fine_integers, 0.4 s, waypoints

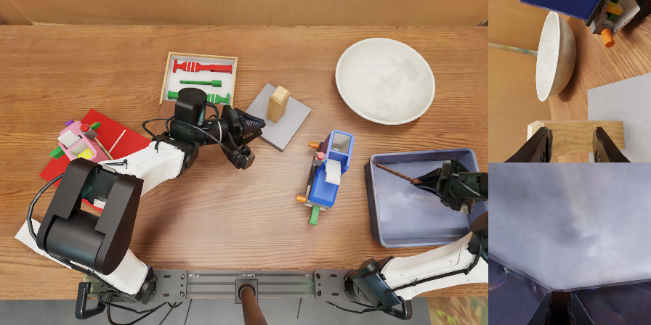R 240 -427 59, 23 46 -86, -90 44 -1, 11. L 357 -19 135, 25 -91 -34, -34 24 -91, 24. Camera 55 23 816, 30 -1 -95, 0 -100 1
23966,-42750,5861,-14083,22462,3798,1138,35655,-1896,13526,-6729,24755,-18071,2420

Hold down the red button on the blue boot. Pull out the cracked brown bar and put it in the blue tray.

23645,-42674,2457,-14071,22460,3827,0,41402,2722,13234,-10820,24257,-14798,2356
